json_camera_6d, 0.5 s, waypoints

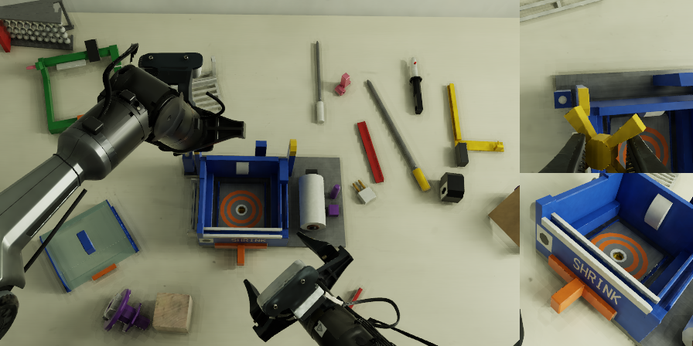R 25 131 775, -49 -46 74, 74 -67 7, 99. L -91 -52 768, 13 10 99, 99 2 -13, 24. Camera 849, 4 -42 -91
{"right": {"position": [0.025, 0.131, 0.775], "rotation": [-0.465, -0.584, -0.666, 0.740, -0.669, 0.070], "gripper": 0.099}, "left": {"position": [-0.091, -0.052, 0.768], "rotation": [0.031, -0.995, 0.096, 0.991, 0.018, -0.132], "gripper": 0.024}}

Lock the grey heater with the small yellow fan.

{"right": {"position": [0.025, 0.131, 0.776], "rotation": [-0.466, -0.584, -0.665, 0.740, -0.669, 0.068], "gripper": 0.100}, "left": {"position": [-0.043, -0.012, 0.784], "rotation": [0.011, -0.995, 0.096, 0.988, -0.004, -0.155], "gripper": 0.022}}
